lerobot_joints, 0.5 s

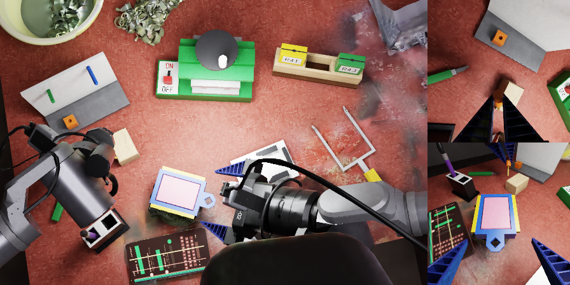R joints -48 -56 90 -119 15 20 -25, 269 22 74, 32 78 -54, 92 -38 -1, 102. L joints -32 59 -43 -118 35 77 -22, 391 239 80, 42 7 -91, 74 -61 29, 15. Camera 133 36 1120, 23 -3 -97, -12 -99 0
{"right_j1.pos": -48.2, "right_j2.pos": -55.7, "right_j3.pos": 89.8, "right_j4.pos": -118.5, "right_j5.pos": 15.0, "right_j6.pos": 20.3, "right_j7.pos": -25.0, "right_grip.pos": 99, "left_j1.pos": -32.1, "left_j2.pos": 58.5, "left_j3.pos": -43.2, "left_j4.pos": -117.6, "left_j5.pos": 35.0, "left_j6.pos": 77.2, "left_j7.pos": -22.4, "left_grip.pos": 15}

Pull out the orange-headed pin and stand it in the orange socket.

{"right_j1.pos": -32.8, "right_j2.pos": -78.8, "right_j3.pos": 72.2, "right_j4.pos": -115.5, "right_j5.pos": 19.8, "right_j6.pos": -8.5, "right_j7.pos": -23.5, "right_grip.pos": 100, "left_j1.pos": -37.4, "left_j2.pos": 48.1, "left_j3.pos": -58.1, "left_j4.pos": -110.6, "left_j5.pos": 0.6, "left_j6.pos": 90.6, "left_j7.pos": -22.2, "left_grip.pos": 0}
